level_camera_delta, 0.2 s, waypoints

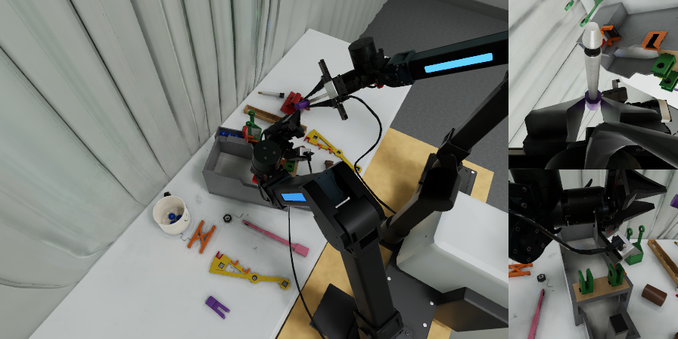R 139 618 587, -90 39 -21, 41 54 -73, 20. L 93 611 535, 45 -7 89, 53 -78 -33, 43. Camera 874, -1 86 52, 100 1 0

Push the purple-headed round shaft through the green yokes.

R500500500500500500480 L507507508497500498501
